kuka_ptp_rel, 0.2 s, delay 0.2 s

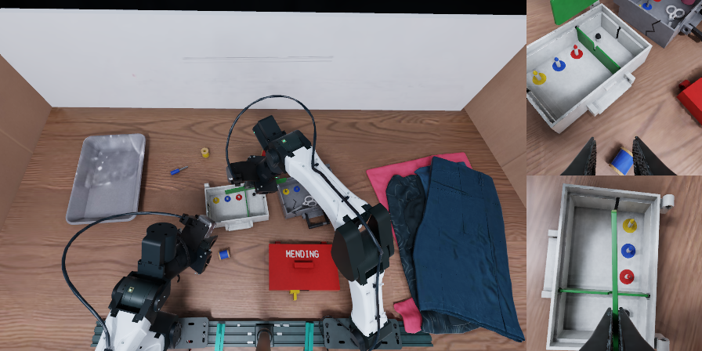R joints 30 124 111 -63 -28 -72, 371 53 148, -4 52 -86, 97 23 9, 3. L joints -14 42 26 -29 20 12, 224 144 155, 59 -47 -66, -56 -82 8, 21. Camera 41 18 876, 45 -1 -89, 0 -100 1

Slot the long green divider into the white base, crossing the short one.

R: PTP_REL {A1 2.00, A2 2.06, A3 2.01, A4 0.55, A5 0.11, A6 2.19}
R: GRIP(0.0)
L: GRIP(21.1)
